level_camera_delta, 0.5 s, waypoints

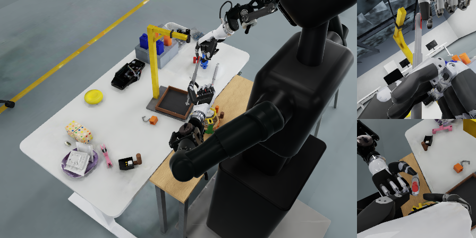R 95 799 936, -44 65 -62, -52 37 77, 19, tips -15 123 191, -16 171 200, -26 128 150, -48 134 143, -69 139 137. L 60 863 882, -55 -24 80, 60 55 58, 14, tips 57 138 190, 60 175 200, 60 135 146, 80 139 136, 101 145 128. Camera 1143, 0 78 62, 100 0 0

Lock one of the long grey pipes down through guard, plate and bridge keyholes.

R499498497499499501506t500501500i500500500 L500500500500500500486t500500500
